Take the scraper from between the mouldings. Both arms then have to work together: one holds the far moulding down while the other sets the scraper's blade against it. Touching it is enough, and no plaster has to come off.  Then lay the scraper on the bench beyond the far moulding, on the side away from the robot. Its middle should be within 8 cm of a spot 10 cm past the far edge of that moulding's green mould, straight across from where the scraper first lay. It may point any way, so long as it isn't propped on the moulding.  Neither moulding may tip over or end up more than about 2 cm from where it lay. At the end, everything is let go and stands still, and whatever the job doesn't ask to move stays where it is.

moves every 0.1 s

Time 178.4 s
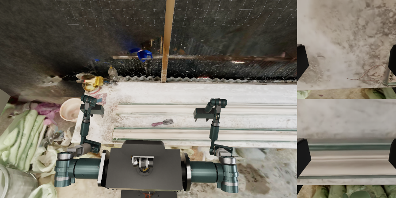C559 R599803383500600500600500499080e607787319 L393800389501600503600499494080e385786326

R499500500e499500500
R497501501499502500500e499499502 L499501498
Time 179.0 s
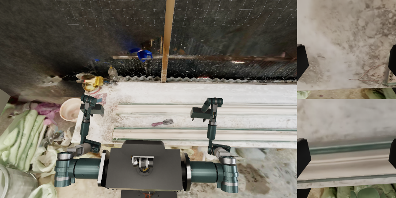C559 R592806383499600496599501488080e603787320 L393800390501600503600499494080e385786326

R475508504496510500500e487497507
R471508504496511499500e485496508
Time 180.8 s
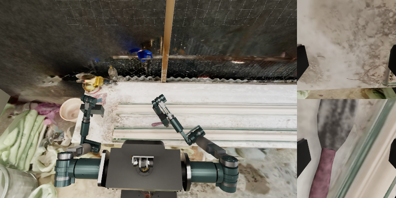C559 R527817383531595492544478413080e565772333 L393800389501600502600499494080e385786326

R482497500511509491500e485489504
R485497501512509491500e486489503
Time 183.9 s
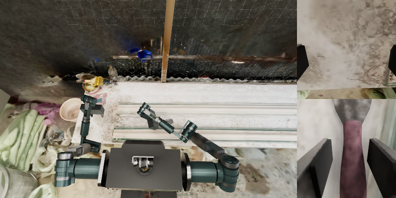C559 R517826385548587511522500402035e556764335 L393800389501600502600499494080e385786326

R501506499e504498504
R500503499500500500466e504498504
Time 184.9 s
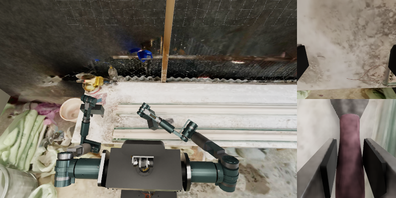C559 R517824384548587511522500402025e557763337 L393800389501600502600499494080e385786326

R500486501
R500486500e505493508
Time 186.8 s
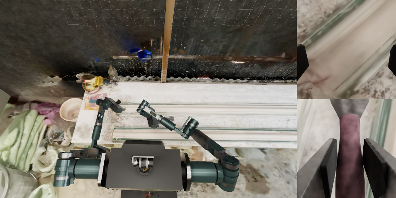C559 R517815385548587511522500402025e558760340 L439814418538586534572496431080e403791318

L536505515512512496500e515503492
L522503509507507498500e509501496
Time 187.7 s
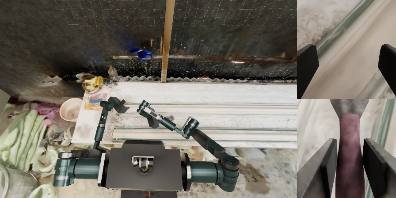C559 R517815385547587515530500405025e560761340 L447816421543581539566501425050e406792315

R502501503500481500490 L500505500500500500460e479501502
R502501503500482500490 L500505500500500500460e473501503
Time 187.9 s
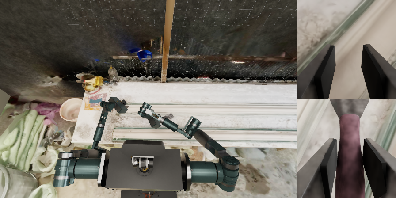C559 R517815386544587521543500410025e564762341 L447817421544581539566501425012e402792316

R502501502499482500490 L497506499500500501475
R502501503500481500490 L499505500
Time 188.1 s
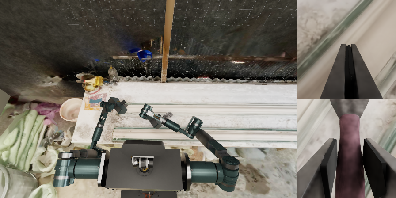C559 R517815387541587527555500417025e568763342 L447818421543581539566501425000e399792316

R502501503500481500490 L499504500e488499502
R502501503500482500490e524499508 L499504500e485499502
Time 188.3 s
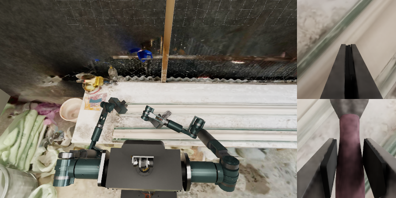C559 R517816386536588532567499426025e572764343 L447819421543581539566501425000e397792316

R503501503500482500490e524498508 L498505500
R503500504500481500490 L500504500
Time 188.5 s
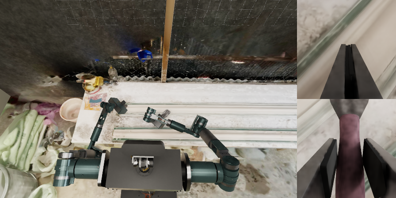C559 R517816387531588536577499436025e577764344 L446819421543581539566501425000e396792316

R503500503499481500490 L500504500
R503501503500482500490 L500504500e490499502
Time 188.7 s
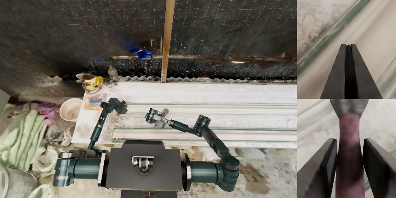C559 R518816388525588540585499447025e582763345 L447820421543581539566501425000e395792316

R502501504500482500490 L500504500e489499502
R502501503499482500490 L499504500
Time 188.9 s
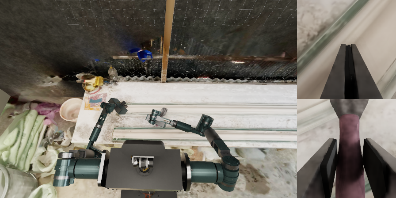C559 R518816388519588543591499460025e587763346 L446821421543581539566501425000e393792316

R503500502500490500490
R503500502500490500490 L500502500
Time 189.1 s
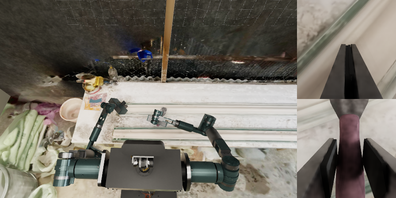C559 R518816389516588544594499467025e591763346 L446821421543581539566501425000e393792316

R501500502500485500490 L499502500
R502500502500490500490
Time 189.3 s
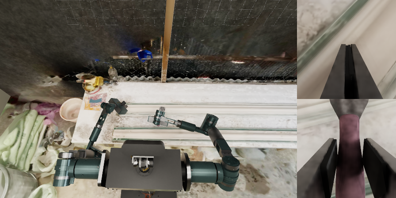C559 R518816389511588545597500476025e594762347 L446822421543581539566501425000e393792316

R502500502500490500490 L500501500
R501500502500486500490 L500502500e494499501
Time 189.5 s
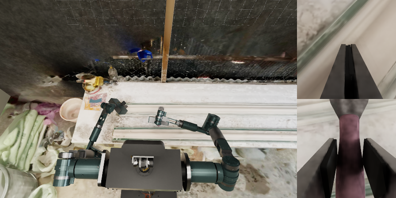C559 R518816389507588546599500486025e597761347 L446822421543581539566501425000e393792316

R502501502500489500490 L500502500e493499502
R502501502500488500490 L499502500
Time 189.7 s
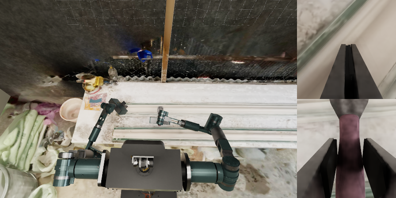C559 R518816390503588547600500494025e601760347 L446822421543581539566501425000e391792316

R501501502500485500490 L500502500
R503500503500490500490 L500502500
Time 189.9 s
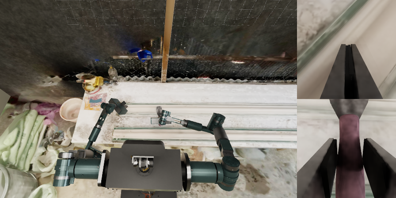C559 R518816390498588547600500504025e605759348 L446822421543581539566501425000e391792316

R503500502499489500490 L500502500
R501500502499485500490 L500502499
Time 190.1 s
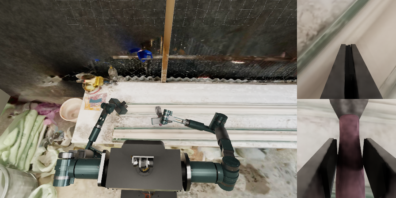C559 R518816390493589545599501514025e608758348 L446822422544581540566501425000e391792316

R503500503500489500490 L500502499
R502500502500489500490 L500502500
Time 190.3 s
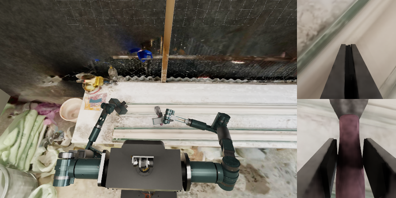C559 R518816391489589544597501523025e611757348 L446822422544581540566501425000e391792315

R501501502500486500490 L500502500
R502501502500490500490 L500502499
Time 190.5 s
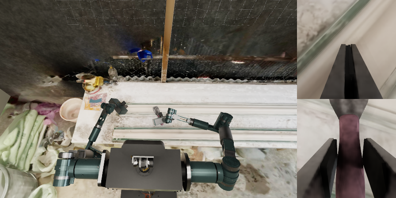C559 R519816391485589543595501532025e614756348 L446822422544581540566501425000e391792316

R503501501497496499490 L500502499
R501500500493499497490 L500503499
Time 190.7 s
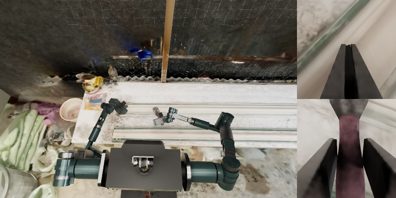C559 R519817390485591539594501535025e615755348 L446822422544581540566501425000e391792315

R500500501493500497490 L500502499
R499499501494500498490
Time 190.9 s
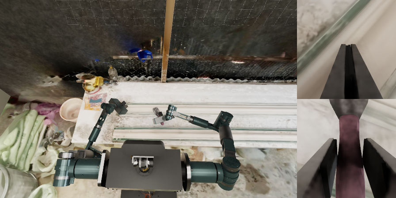C559 R519817390487593535594501535025e613754349 L447822422544580540566501425000e391792315

R500500500494500498490 L500502499
R500499500494500498490 L500502499
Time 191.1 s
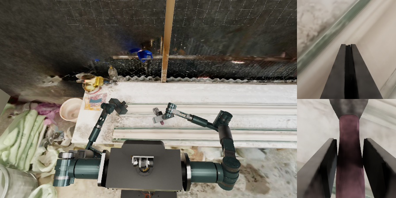C559 R519816391488594531594501534025e611754350 L447822422544580540566501425000e391792315

R500500500495500498490 L499502499
R499500500496500498490 L500502499
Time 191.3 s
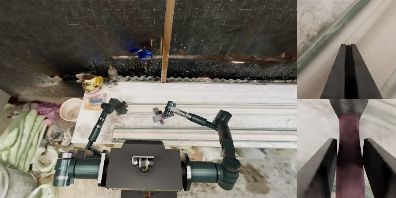C559 R519816391489595528594501534025e610753351 L447822422544580540566501425000e391792315

R500500500497500498490
R500500500497500499490
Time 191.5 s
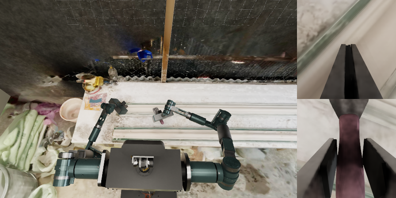C559 R519816391490596526594501534025e609752351 L447822422544580540566501425000e391792315

L500502499
L500502499
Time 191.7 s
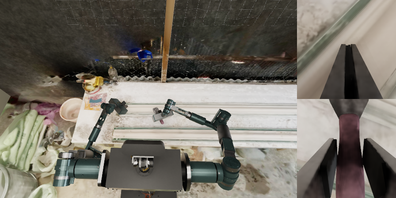C559 R519816391490596525594501534025e608752351 L447822422544580540566501425000e391792315

hold
L499502499
L500502499
L500502499
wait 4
L500502499
hold
hold
R500495500 L500498499
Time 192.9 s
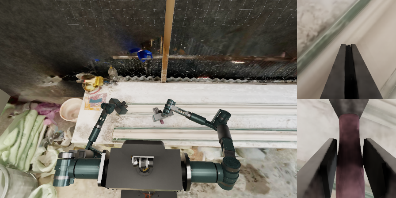C559 R519816391490596524594501534025e608752351 L447822422544581540566501425000e391792315

R500490500 L500496499
R499488500 L500492499499500500540
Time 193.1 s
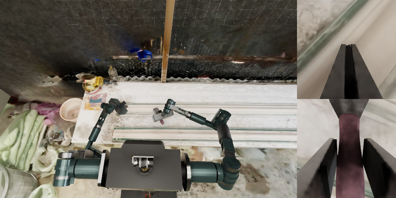C559 R519815391491597524594500534025e608752352 L446822421543581539566501425007e391792316

R499488501 L500488500499500500540
R500489501 L500485501500500500540
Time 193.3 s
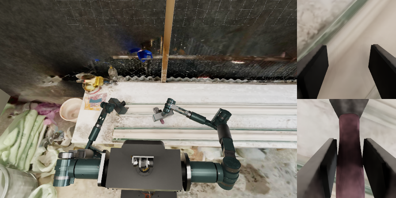C559 R519812391491597524594500535025e608751352 L446820421543582538566500425045e391792317

R500489500 L500484501501500500540
R499489500 L500485500500500500530
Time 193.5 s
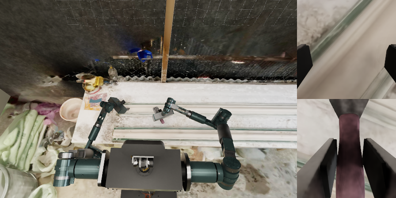C559 R519810390491597524594500535025e608750353 L446817421543582538566501425076e391791318

R499489501 L500486500500500500508
R500492501 L500489501
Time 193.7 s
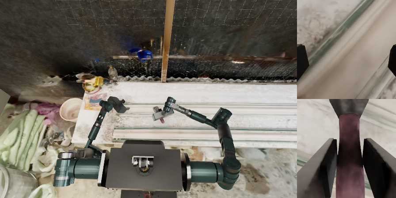C559 R519808391491597524594500535025e608749353 L446814421543582538566501425080e391791319

R500496501 L500495500
L500499500
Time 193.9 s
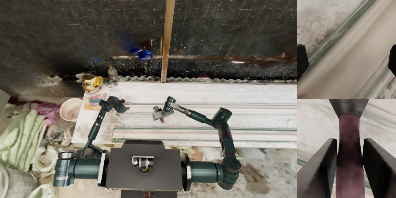C559 R519808391491597524594500535025e608749353 L446814421543582539566501425080e391790319

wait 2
R499500502e500500500
R498502508500498501490e499499501
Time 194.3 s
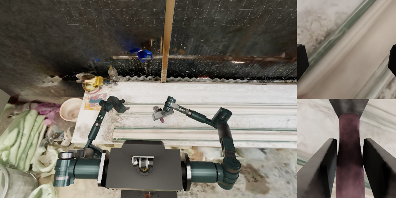C559 R519808391490597524594501535025e608749353 L446814421543582539566501425080e391790319

R496504517499496501490e498498501
R495506525499494501490e495497502
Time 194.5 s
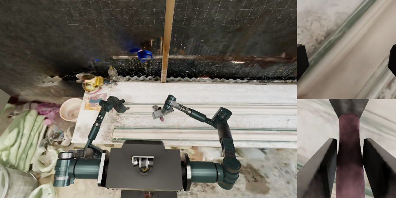C559 R518809395489597522592502539025e608748354 L446814421543582539566501425080e391790319

R494506532500493503490e495496503
R496507538500493503490e495496503
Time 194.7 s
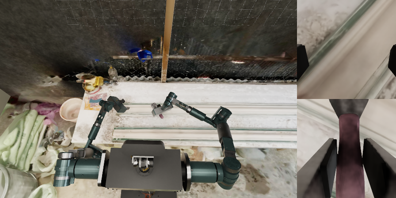C559 R517810403485596522590504544025e606747354 L446814421543582539566501425080e391790319

R498507544500493503490e493495503
R500507548501492504490e493494504
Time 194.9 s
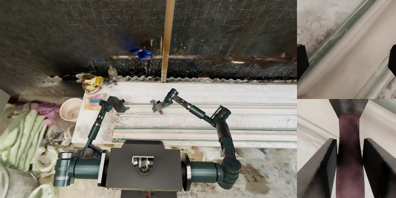C559 R517812412481596521587506549025e605746355 L446814421543582539566501425080e391790319

R504507551503492504490e494494504
R507507552505493504490e493494503
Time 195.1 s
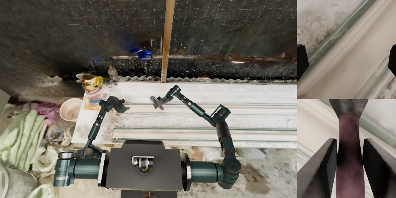C559 R518813424477595523583507555025e603745356 L446814421543582539566501425080e391790319

R511507551505494504490e493495503
R515507550506495503490e493494503
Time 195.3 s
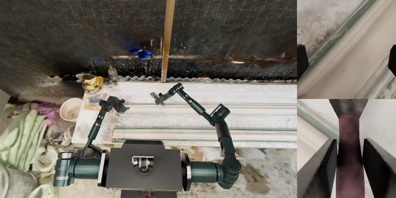C559 R520815434473593526580507559025e602744357 L446814421543582539566501425080e391790319

R518506547507496502490e493494503
R520505542506496501490e494495503
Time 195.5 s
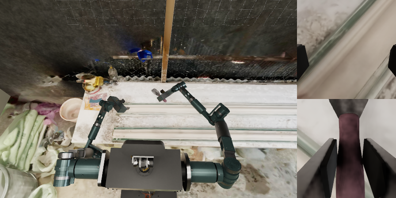C559 R524816444471591529578505562025e601743357 L446814421543582539566501425080e391790319

R519504536506497501490e494495502
R517503528505499500490e496496502
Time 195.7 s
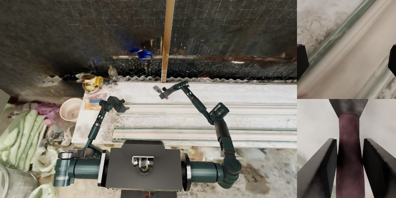C559 R528817451470590533577502564025e599742358 L446814421543582539566501425080e391790319

R514503520504499500490e497497501
R508502512e498499501
